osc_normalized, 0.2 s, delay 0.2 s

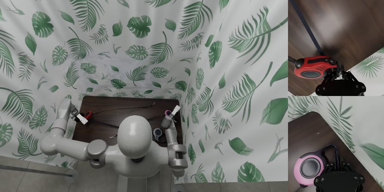R 432 -338 27, 50 -47 -73, -59 -80 11, 13. L 350 523 90, -6 -9 -99, -81 58 0, 13. Camera -143 -15 1388, 51 -1 -86, 2 -100 2

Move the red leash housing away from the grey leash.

[-0.002, -0.002, 0.000, 0.000, 0.000, 0.000, 0.16, 0.000, 0.000, 0.000, 0.000, 0.000, 0.000, 1.00]
